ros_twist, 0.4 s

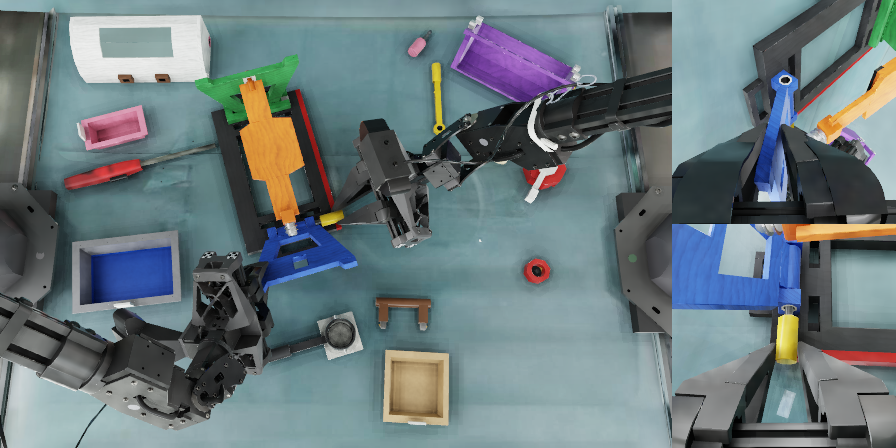R 62 -8 31, -28 75 -60, 94 33 -2, 13. L -28 98 66, 73 -21 -64, 68 18 71, 8. Camera -155 2 783, 26 0 -97, 1 -100 0

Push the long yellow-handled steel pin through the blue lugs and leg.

right_twist: {linear: {x: -0.005, y: 0.010, z: 0.001}, angular: {x: 0.00, y: 0.00, z: -0.03}}
right_gripper: {position: 0.000}
left_twist: {linear: {x: 0.003, y: 0.001, z: 0.004}, angular: {x: 0.06, y: 0.01, z: -0.03}}
left_gripper: {position: 0.000}
